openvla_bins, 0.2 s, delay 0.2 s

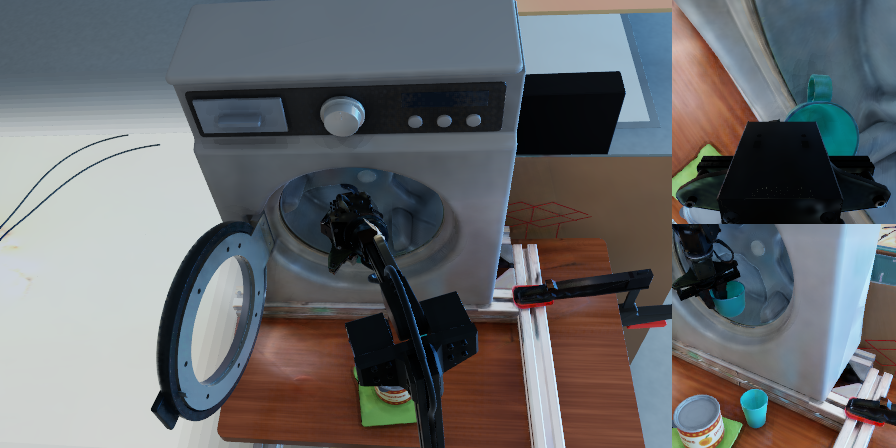R 22 42 937, 0 38 92, 56 -77 32, 7. Camera 925, -12 -61 -78

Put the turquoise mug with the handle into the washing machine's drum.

127 128 128 128 128 128 0
